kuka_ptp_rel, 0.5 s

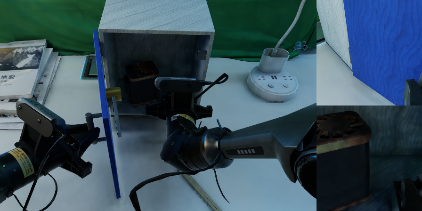R joints 47 129 -72 65 -51 -35, 474 -22 63, 95 -2 -31, -2 -100 -1, 25. L joints -9 89 -19 40 -52 -13, 323 155 110, 75 -58 -33, -61 -79 0, 12. Camera 7 41 516, 69 -3 -72, -1 -100 3

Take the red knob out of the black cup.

R: PTP_REL {A1 0.08, A2 0.21, A3 -0.01, A4 -0.26, A5 -0.32, A6 0.46}
R: GRIP(0.0)
L: GRIP(8.3)
